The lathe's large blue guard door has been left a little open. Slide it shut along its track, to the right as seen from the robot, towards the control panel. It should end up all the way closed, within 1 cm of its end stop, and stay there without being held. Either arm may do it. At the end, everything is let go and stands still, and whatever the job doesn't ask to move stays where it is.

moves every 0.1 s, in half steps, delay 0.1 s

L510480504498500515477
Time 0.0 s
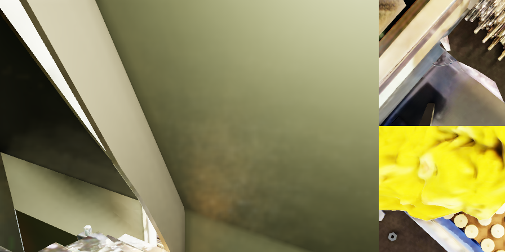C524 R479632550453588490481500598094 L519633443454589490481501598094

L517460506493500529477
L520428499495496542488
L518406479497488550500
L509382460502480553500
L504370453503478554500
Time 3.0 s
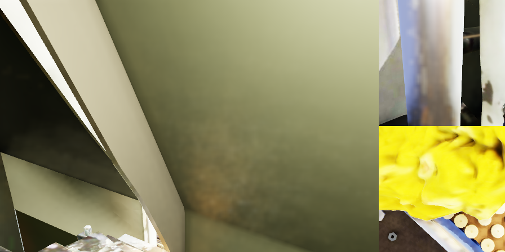C524 R479632550453588490481500598094 L501578416411525462457476587072

L502486501498500506500
L503490502
L504494500
L504498500
L506498499
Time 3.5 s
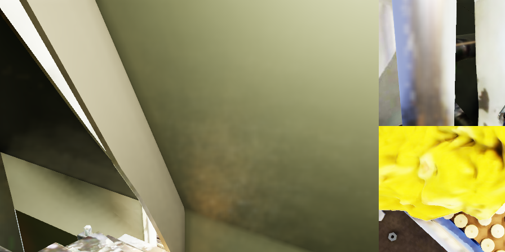C524 R479632550453588490481500598094 L500576416410522463458475587072

L504498500
hold
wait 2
L501502498500500500460
L501502498500500500460
L501502498500500500460
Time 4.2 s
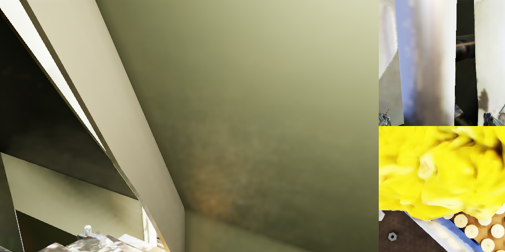C524 R479632550453588490481500598094 L501575416410521463458475587042

L501502498501500498468
L498504499499502497479
L497502501499502497482
L491502506498502499482
L485502509498502499482
L458502521
L433502538
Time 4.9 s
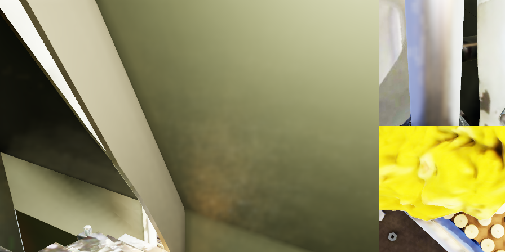C524 R479632550453588490481500598094 L501575416410521461456475586019

L418500547
L401496562502512501490
L378496576503518502490
L368496584504522505490
L361496587504524505490
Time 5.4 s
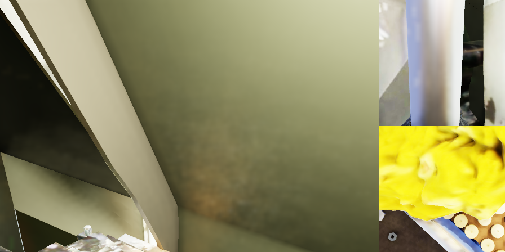C524 R479632550453588490481500598094 L497575418415522452447478582019

L365496585503524507490
L376496580503524507490
L387496573503524507490
L401496565503522507490
L420496555503520507490
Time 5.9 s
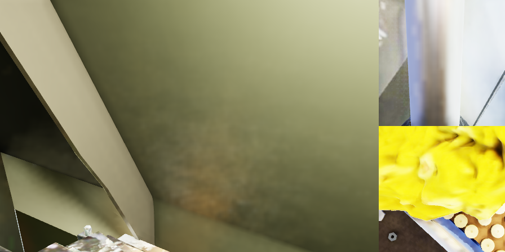C524 R479632550453588490481500598094 L483575426414523454449478583019

L428496549501520506490
L427496551501520506490
L423496553501520506490
L418496554502520508490
L413496558502520508490
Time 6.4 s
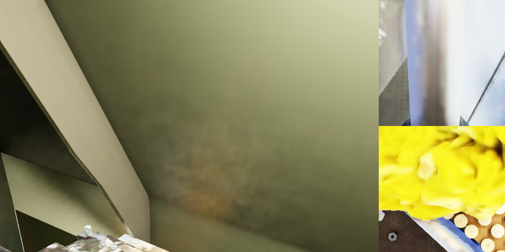C524 R479632550453588490481500598094 L482575427415524454449478583019

L409496561502520508490
L409496561501520510490
L409496561501522510490
L409496561501522510490
L409496561501522510490
